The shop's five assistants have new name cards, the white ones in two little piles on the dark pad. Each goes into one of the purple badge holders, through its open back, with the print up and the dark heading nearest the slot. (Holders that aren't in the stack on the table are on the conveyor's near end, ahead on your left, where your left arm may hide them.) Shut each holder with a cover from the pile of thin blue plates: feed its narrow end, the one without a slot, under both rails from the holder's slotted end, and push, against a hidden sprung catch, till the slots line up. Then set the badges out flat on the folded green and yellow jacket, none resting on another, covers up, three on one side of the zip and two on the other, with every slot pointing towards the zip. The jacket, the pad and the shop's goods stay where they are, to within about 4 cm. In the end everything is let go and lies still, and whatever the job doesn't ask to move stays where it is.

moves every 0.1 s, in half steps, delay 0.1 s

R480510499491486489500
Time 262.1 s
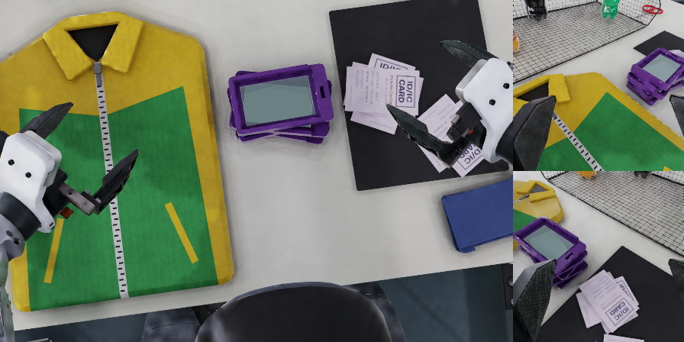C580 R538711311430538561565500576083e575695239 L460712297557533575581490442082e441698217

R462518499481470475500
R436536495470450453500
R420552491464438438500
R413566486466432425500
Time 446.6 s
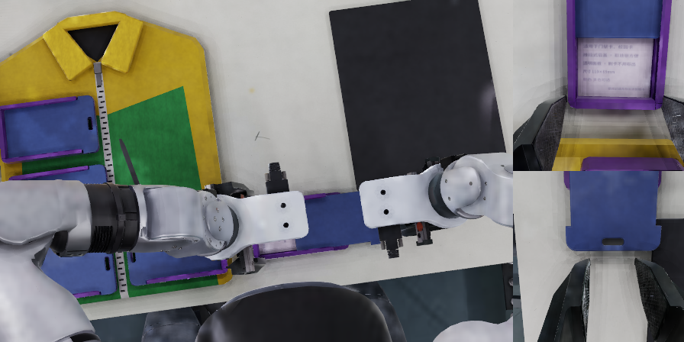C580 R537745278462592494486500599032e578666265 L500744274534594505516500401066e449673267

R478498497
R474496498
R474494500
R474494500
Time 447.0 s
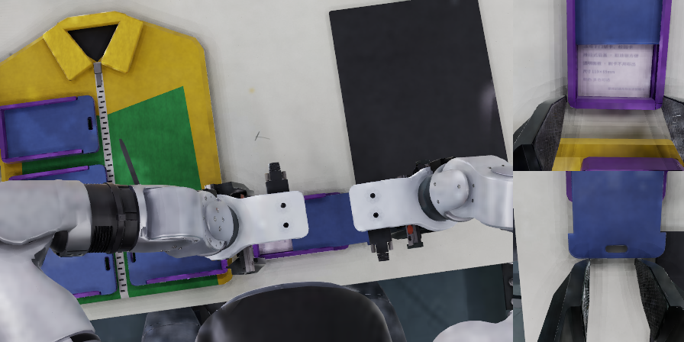C580 R534746277463593494485501599032e577667266 L500744274534594505516500401066e449673267

R474494500
R472496500
R474496500
R474494500
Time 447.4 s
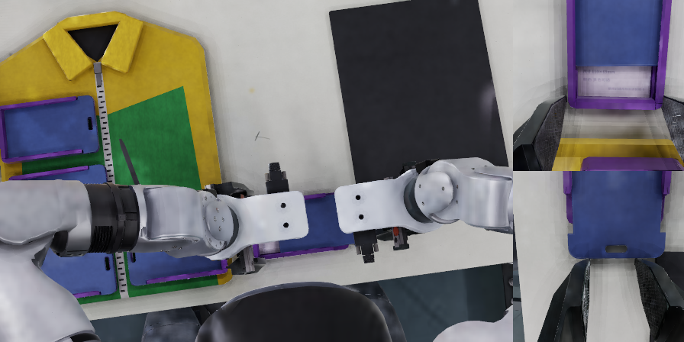C580 R531746277463592494485501599032e576668268 L500744274534594505516500401066e449673267

R482494499
R480494499
R474494498
R474494498
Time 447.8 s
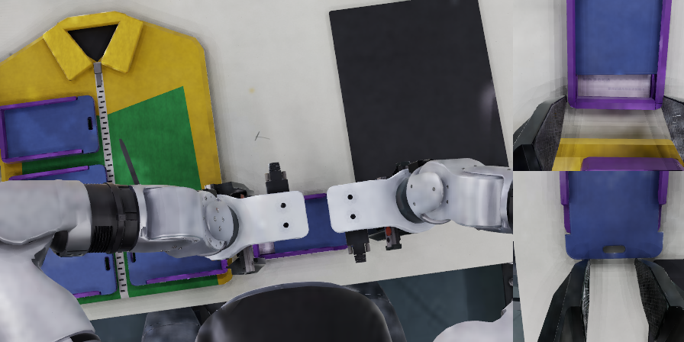C580 R529746277464593495486500599032e575668269 L500744274534594505516500401066e449673267

R472494496
R476494497
R478494497
R484494498
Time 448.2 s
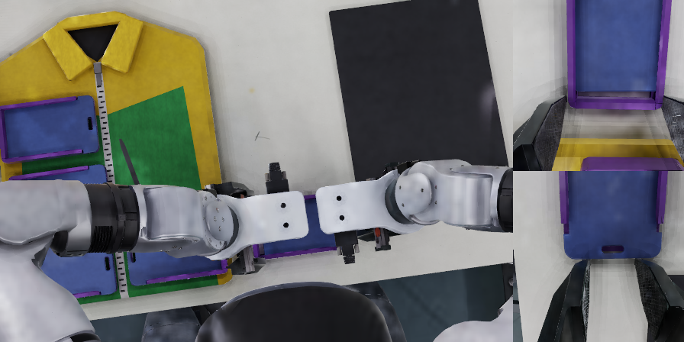C580 R526746277463593494486500599032e573669270 L500744274534594505516500401066e449673267

R488494498
R488494498
R486494498
R488494498
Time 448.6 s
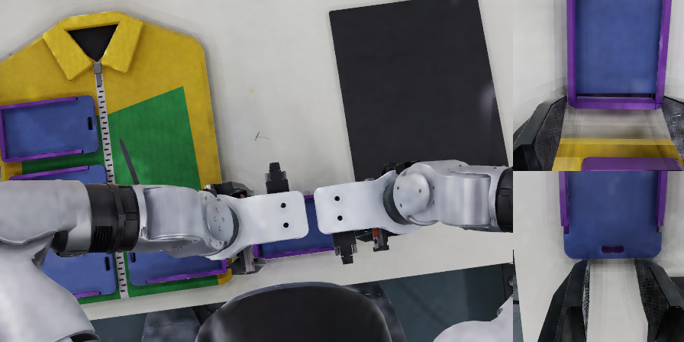C580 R526746276463593494486500599032e573669270 L500744274534594505516500401066e449673267

R490494501
R494496501
R494496501
R494496501
R494496501
R494496501
R496498501
R496498501
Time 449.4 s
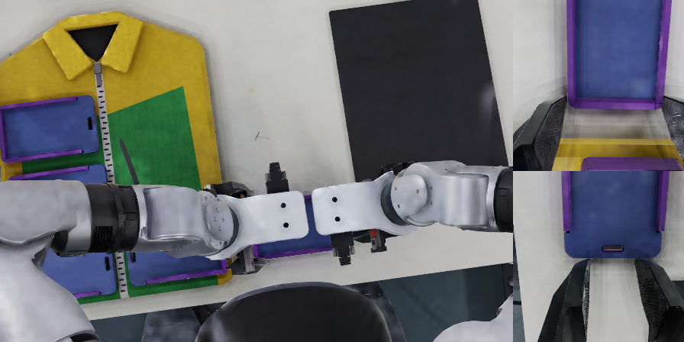C580 R525745276463593494486501599032e573669270 L500744274534594505516500401066e449673267

R496498501
R496498501
R496498501
R508490503
R520480505
R535476507502500500509
R555482508501502496509
R579480511499502494524 L498486498
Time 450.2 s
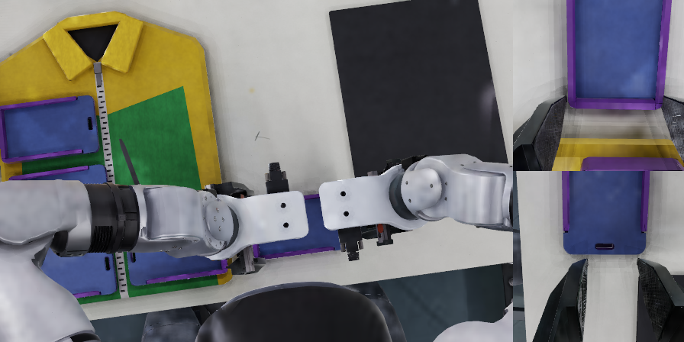C580 R526740278458591495486498599037e576666268 L500744274534594505516500401066e449673267

R591472513497502495520 L498470498
R598470518497502495526 L498454498
R595472515497502495517 L500448502502502500490
R577482511497502495516 L482458499502540500490
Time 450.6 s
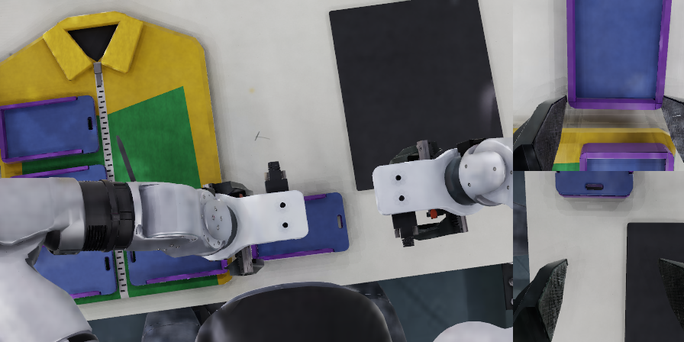C580 R539733281456590495485498599070e581659261 L499739273534594504515499401066e447670267

R565488509497504494509 L464468497500578500490
R546498504495504493500 L452484499502604500490
R536506501497506492500 L452496495502612500490
R526510500497506492500 L449502501502612500490e495498495
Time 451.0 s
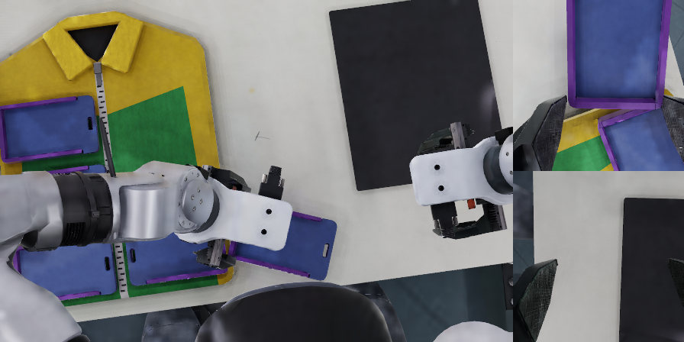C580 R545730282455589493483499599082e582656257 L494734273534593489471499404066e445663267

R526510500497508490500 L449502505504612501490e502508502
R526510500497508490500 L454500512504612501490
R526510500497508490500 L459498517504614501490
R520508499497506494500 L465498519502612502490
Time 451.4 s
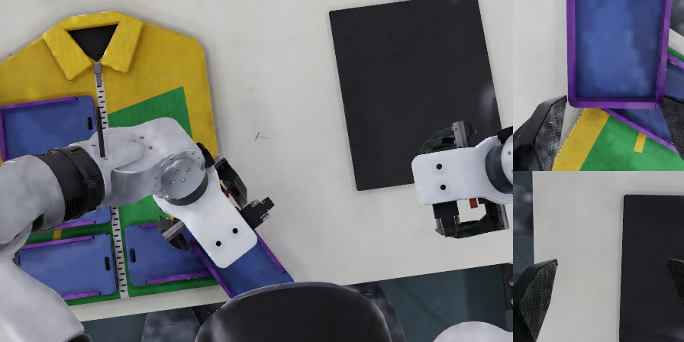C580 R546730283456590494484499599082e582656257 L488735273520593470417501445066e447664268

R514508498499504496500 L464496525502610502490
R510506497 L472494530502608500490
R504502499 L475492535502606500490
L480492542502606500490
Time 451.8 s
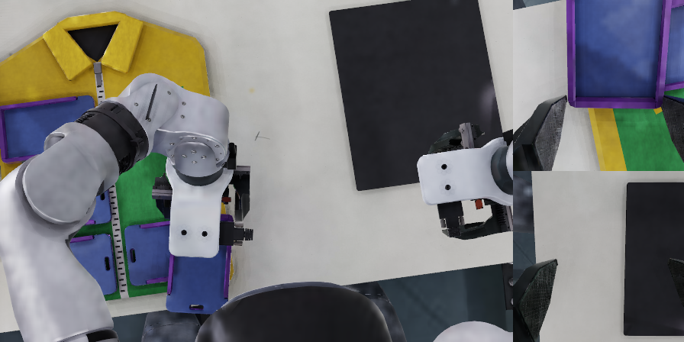C580 R548731282458591494486500599082e582656257 L484735276496594465401501512066e459667272

L484492542502604502490
L479492548503604506490
L474490555507602509490
L481490564511604508490
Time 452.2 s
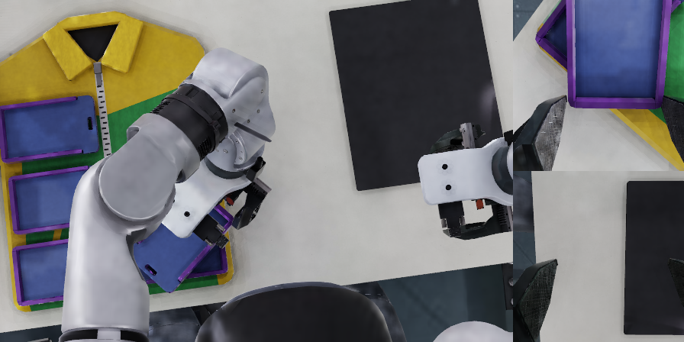C580 R548731282458591494486500599082e582656257 L485735280480594472429505570066e474670274

L490494557507602507490
L492504539503576506490
L494508527501552504490
L491504519502526502490e512482500
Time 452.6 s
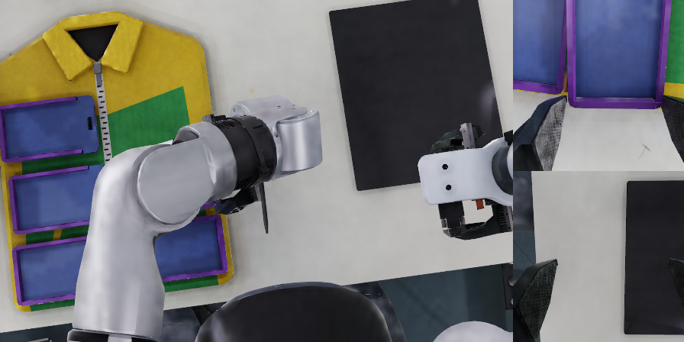C580 R548731282458591494486500599082e583656257 L485735287468594490476502597066e479664274

L494498515504510503490e510482499
L493496509
L491498509
L492494513
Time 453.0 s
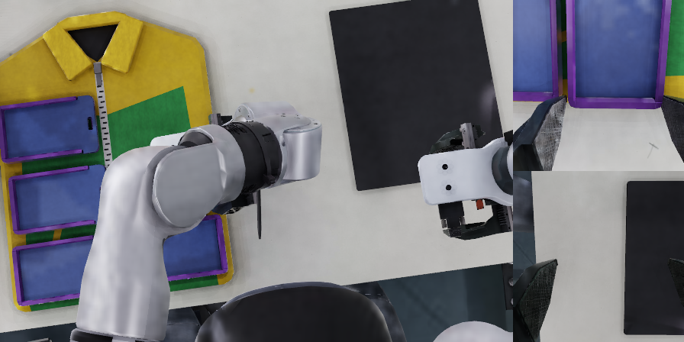C580 R548731282458591494486500599082e583656257 L485736288467594492484503599066e480662274

L492494511
L495494509
L495496505
L495498503
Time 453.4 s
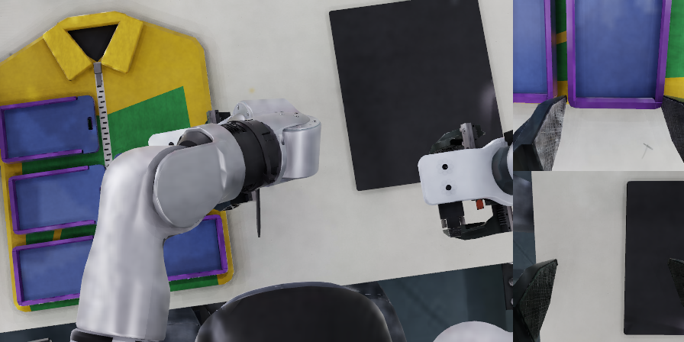C580 R548731282458591494486500599082e583656257 L484736289466594493484501599066e480662274

hold
hold
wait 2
L500506502
L499512504
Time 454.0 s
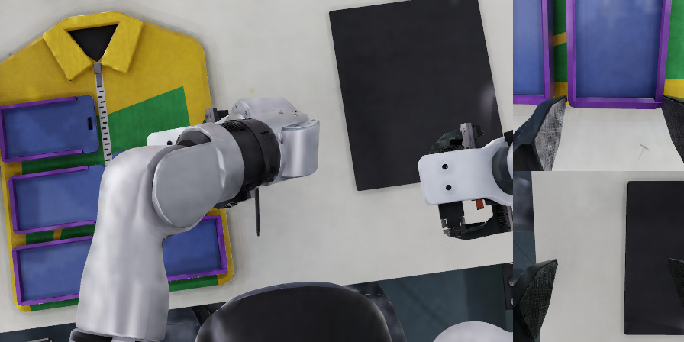C580 R548731282458591494486500599082e583656257 L483736289466594494483501599066e480662274

L499516504
L502514502
L502514500e517498496
L504516501e521498495
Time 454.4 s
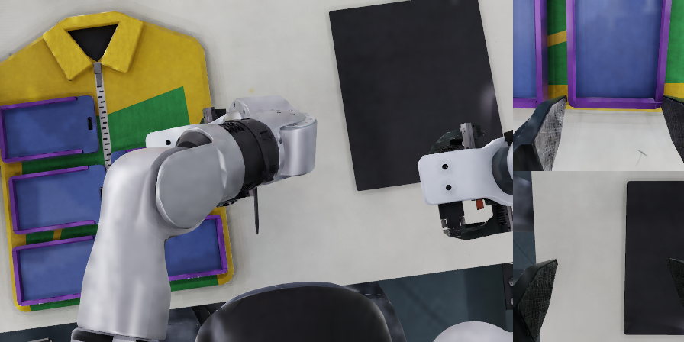C580 R548731282458591494486500599082e583656257 L483738290466594494483500599066e481663274

L505512497
L500508500
L500504500500502500514
L500504500500502500506
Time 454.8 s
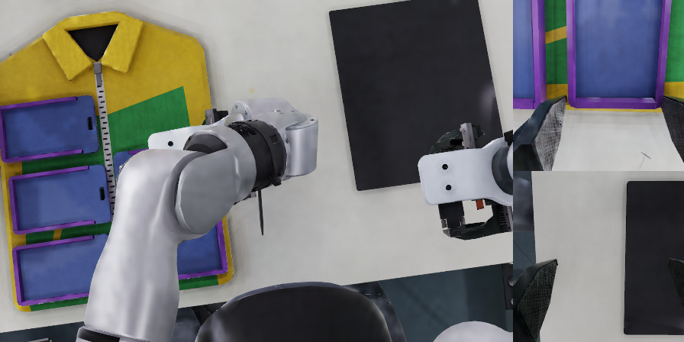C580 R548731282458591494486500599082e583656257 L483739290466594493483501598068e483663274

L502504498
L502504498
hold
hold
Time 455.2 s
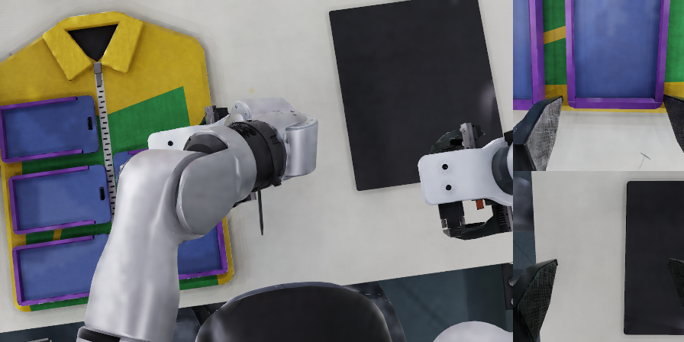C580 R548731282458591494486500599082e583656257 L483739290466594494483501599072e483663274

hold
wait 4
L500478500
L500458500
L491460491500480500500
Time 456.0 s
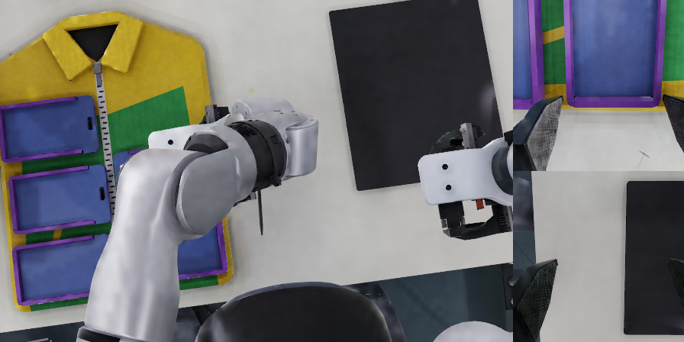C580 R548731282458591494486500599082e583656257 L483737291466594495484500599072e483662274

L480478481498460498500
L467484475498430498500
L457480472498412498500e461496505
L454478467498402498500
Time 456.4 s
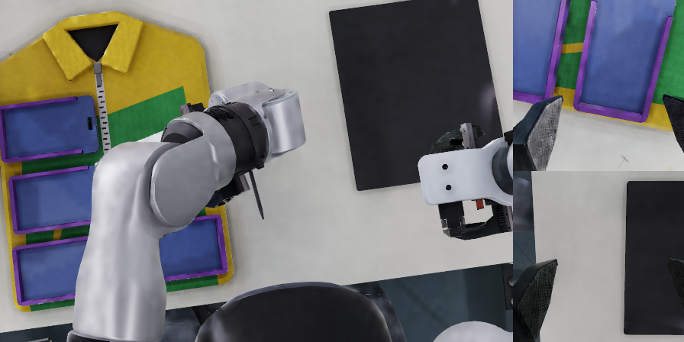C580 R548731282458591494486500599082e583656257 L479733289469594486457499590072e478659275

L456478466496400497500
L456478466496398497500
L462478466497400495500
L462478466499400496504
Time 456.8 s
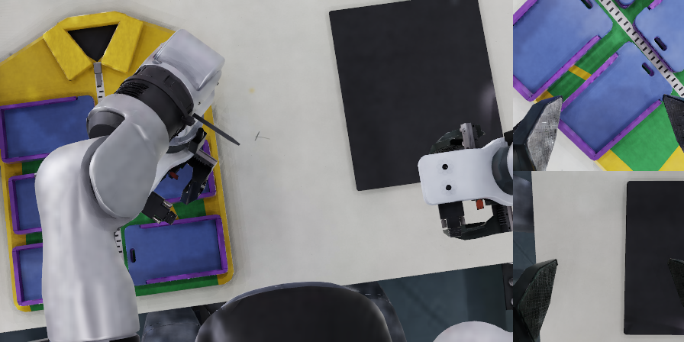C580 R548731282458591494486500599082e583656257 L469729284482594471413499549072e467657274

L464478467499400496500
L466478469499400496500
L466480469499400496500
L464482469499400496500e411476441
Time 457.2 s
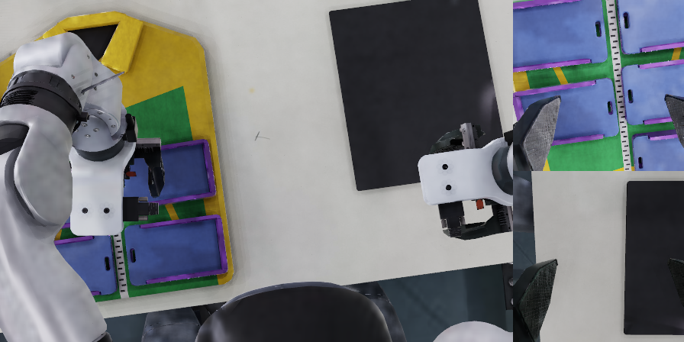C580 R548731282458591494486500599082e583656257 L460725279502594466401499490075e453652270

L462482468499400496500e407480428
L467480473499400494500
L471478476501404496500
L465480475501402496505
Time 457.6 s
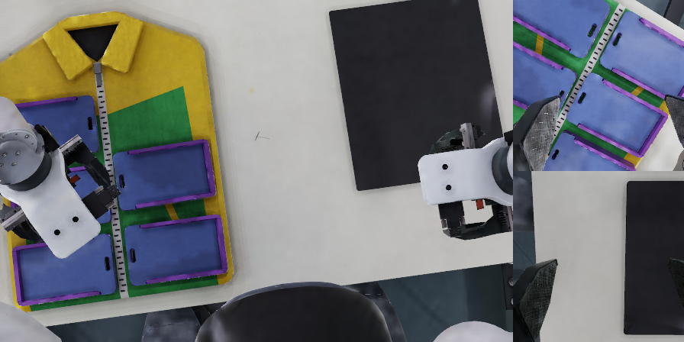C580 R548731282458591494486500599082e583656257 L451722274522594475426500433075e438648257

L465482473499402496505
L469482475499408496500
L471482478499414496500
L480486483499434496500
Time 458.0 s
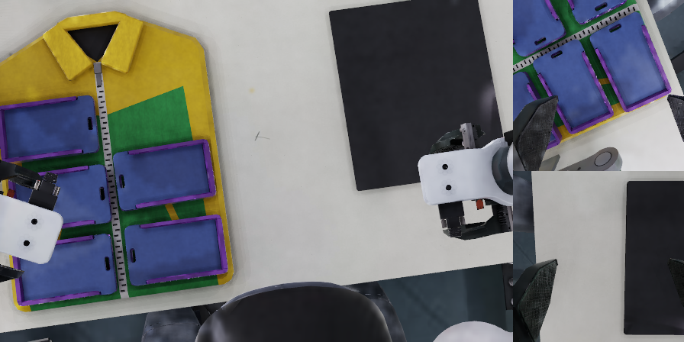C580 R548731282458591494486500599082e583656257 L442718270532594494478501403079e429647238

L486492486496452497500
L497496494496476497500
L502498498498490498500
L508496501
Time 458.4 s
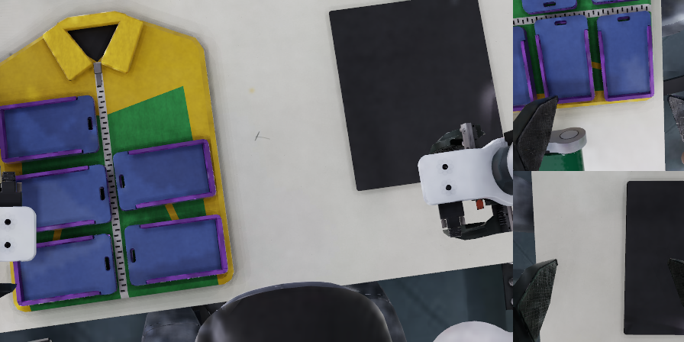C580 R548731282458591494486500599082e583656257 L438717267533594502506501400080e427649227

L510496501
L508496503
L507496505
L505496505
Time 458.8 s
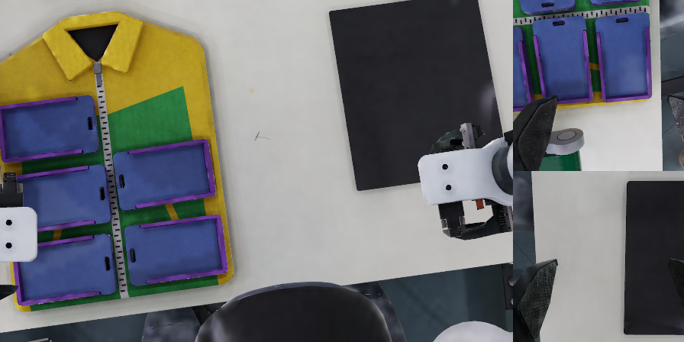C580 R548731282458591494486500599082e583656257 L438717267533594502506500400080e427649227

L505496505
L504498503
hold
hold
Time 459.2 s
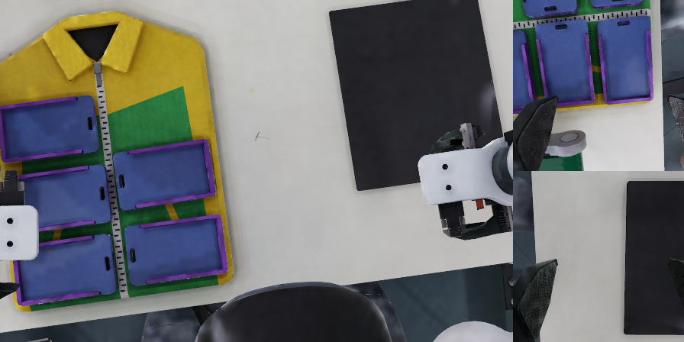C580 R548731282458591494486500599082e583656257 L439717267534594502506501400080e427649227

hold
hold
hold
hold
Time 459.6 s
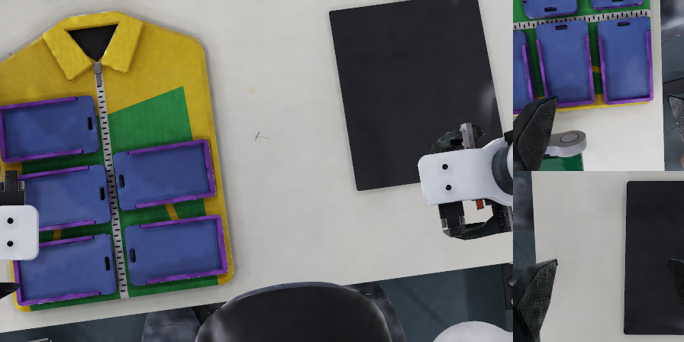C580 R548731282458591494486500599082e583656257 L439717267534594502506501400080e427649227

hold
hold
hold
hold
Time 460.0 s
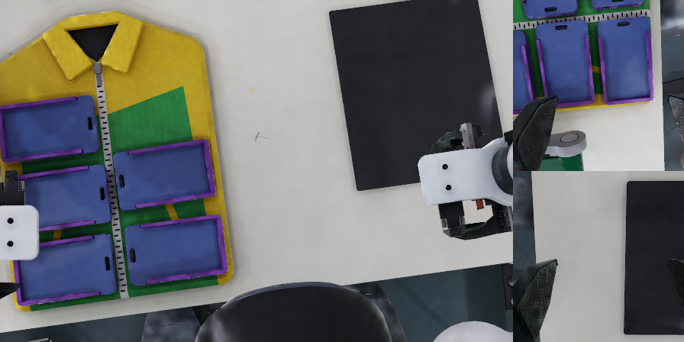C580 R548731282458591494486500599082e583656257 L439717267534594502506501400080e427649227

hold
hold
hold
hold
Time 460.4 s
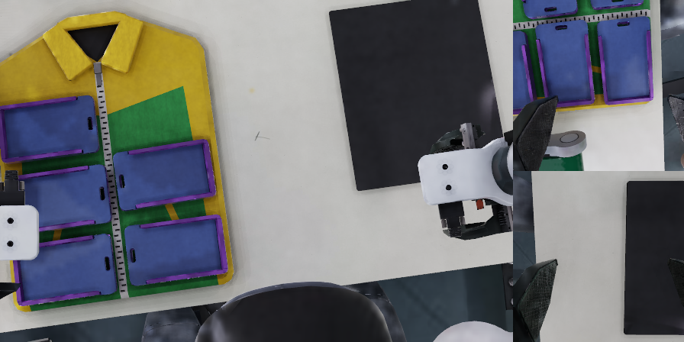C580 R548731282458591494486500599082e583656257 L439717267534594502506501400080e427649227

done
